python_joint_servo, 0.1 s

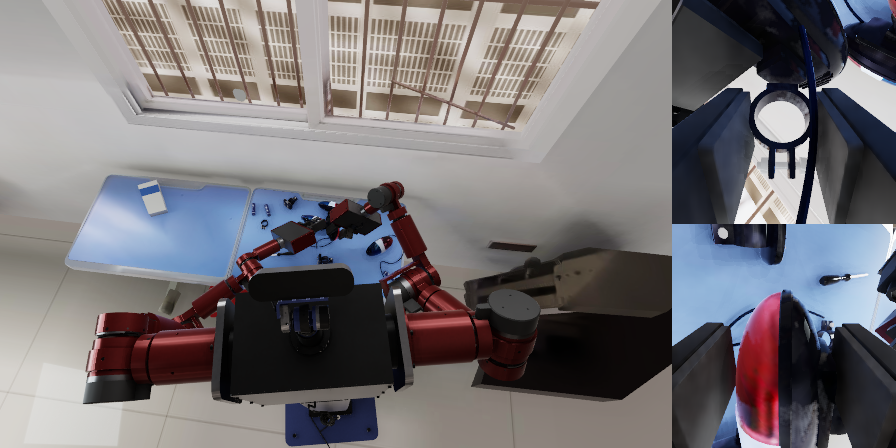R joints 147 -117 81 53 31 -96 37, 435 -70 103, -6 65 -76, 5 76 64, 41. L joints -94 -95 147 -90 -2 18 144, 461 -16 129, 52 -83 -19, 61 52 -60, 25. Camera -156 -44 1267, 47 -2 -88, -7 -100 -1
right.servo_j([2.562, -2.036, 1.412, 0.928, 0.545, -1.680, 0.638])
right.gripper.move(0.041)
left.servo_j([-1.648, -1.657, 2.572, -1.569, -0.038, 0.310, 2.506])
left.gripper.move(0.025)

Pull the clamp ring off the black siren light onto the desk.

right.gripper.move(0.000)
left.servo_j([-1.657, -1.603, 2.575, -1.657, -0.054, 0.357, 2.485])
left.gripper.move(0.000)
